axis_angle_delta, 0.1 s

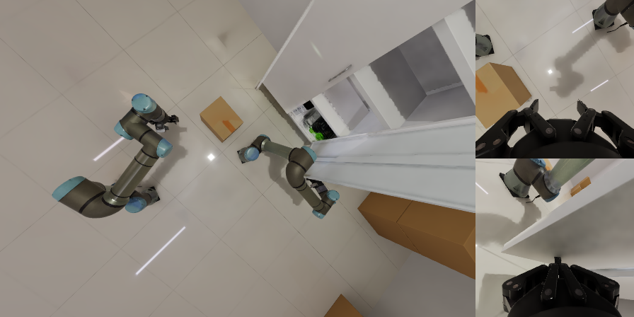R -319 -892 259, 84 -13 -53, 40 -50 76, 0. L 405 7 398, 0 0 -100, 24 97 0, 87. Camera 100 -156 1301, -8 -17 -98, -38 -90 19

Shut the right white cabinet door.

right position: 1.6 0.3 0.1; rotation: -0.39 0.84 0.38 1.3
left position: 0.0 0.0 0.0
